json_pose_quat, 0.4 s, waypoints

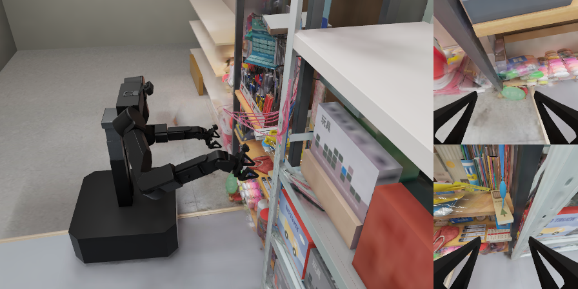R 671 -529 315, 92 0 -40, 0 -100 0, 82. L 605 261 -62, 84 7 -54, 1 -99 -12, 99. Base. Camera 372 -1813 1341, 9 82 -56, 99 -10 0
{"right": {"position": [0.671, -0.529, 0.315], "rotation": [0.001, -0.837, 0.002, -0.548], "gripper": 0.082}, "left": {"position": [0.605, 0.261, -0.062], "rotation": [0.055, -0.876, 0.023, -0.478], "gripper": 0.099}, "base": [0.000, 0.000, 0.000]}

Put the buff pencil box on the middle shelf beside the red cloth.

{"right": {"position": [0.679, -0.529, 0.308], "rotation": [0.006, -0.838, 0.005, -0.546], "gripper": 0.084}, "left": {"rotation": [0.055, -0.876, 0.024, -0.478]}}
